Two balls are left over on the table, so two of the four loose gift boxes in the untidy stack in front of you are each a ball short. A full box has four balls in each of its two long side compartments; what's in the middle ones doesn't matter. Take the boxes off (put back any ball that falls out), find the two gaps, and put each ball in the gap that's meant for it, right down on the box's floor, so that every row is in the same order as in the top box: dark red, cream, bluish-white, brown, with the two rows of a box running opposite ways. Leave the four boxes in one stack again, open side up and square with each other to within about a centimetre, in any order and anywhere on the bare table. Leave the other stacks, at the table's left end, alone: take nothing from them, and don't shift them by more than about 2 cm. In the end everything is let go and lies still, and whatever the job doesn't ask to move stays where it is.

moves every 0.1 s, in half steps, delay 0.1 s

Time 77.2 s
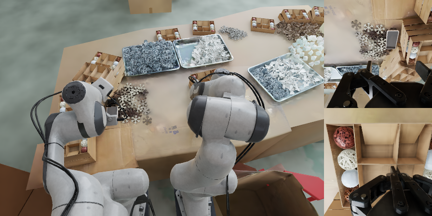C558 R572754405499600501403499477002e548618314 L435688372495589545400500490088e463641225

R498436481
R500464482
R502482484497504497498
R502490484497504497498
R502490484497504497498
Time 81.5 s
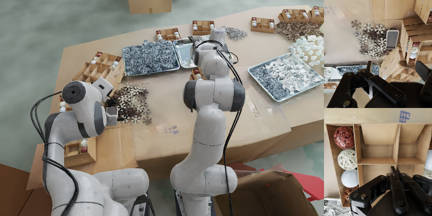C558 R578743464505600500403505475002e548641352 L435688372495589545400500490088e463641225

R491538521498494510498
R492538519498496510498
R491540514498496510498
R491542514500496510498
R491536512500496510498
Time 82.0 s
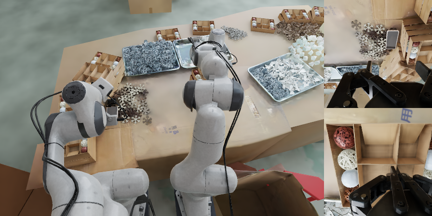C558 R579746465505600500403505475002e549643354 L435688372495589545400500490088e463641225

R493532515500496510498
R493526515502496511498
R492524517502496511498
R492524517502496511498
R490524516502494511498
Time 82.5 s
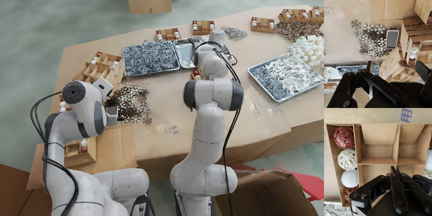C558 R578747465504600499403504475002e549644354 L435688372495589545400500490088e463641225

R495522513500496508498
R498518510
R498510508
R499502504
R498496502
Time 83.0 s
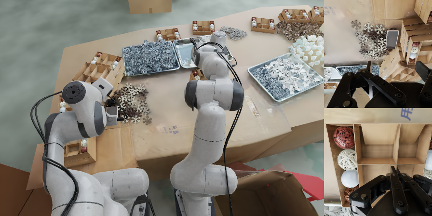C558 R578750467500600500404500473002e551647356 L435688372495589545400500490088e463641225

R497498497
R499498496
R499498494
R499498494
R499498494
R499498494
R499498494
R499498494
R499498494
R501498496
R501498496
R501498496
R501498496500500498534
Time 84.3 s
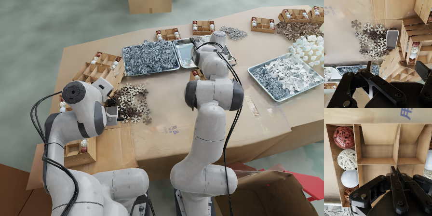C558 R577750467500600499404499473002e551647356 L435688372495589545400500490088e463641225

R501500496500500498534
R501500496500500498532
R501502496500500498522
R501482496500500500512
R501462496
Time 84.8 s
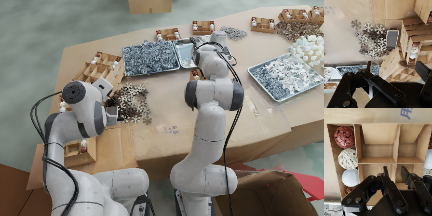C558 R577750467500600500404500473034e551646356 L435688372495589545400500490088e463641225

R501418496
R501382496
R500358498
R503348503
R505372505
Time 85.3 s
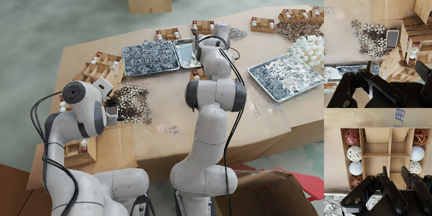C558 R577733466498600500404498473035e550642352 L435688372495589545400500490088e463641225

R507400508
R508448508
R510482510
R510502510497500495500
R510508510497500495500
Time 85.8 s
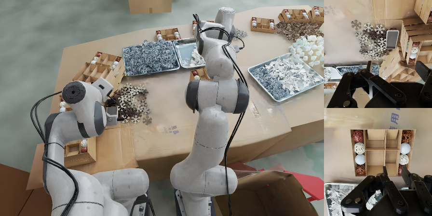C558 R576716465498600501404498472035e550638349 L435688372495589545400500490088e463641225

R510508512
R509508514
R507506514
R505506513
R504502509
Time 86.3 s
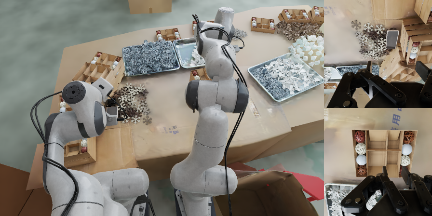C558 R577717466499600499404499472035e550639350 L435688372495589545400500490088e463641225

R503500507
hold
hold
hold
R501500496
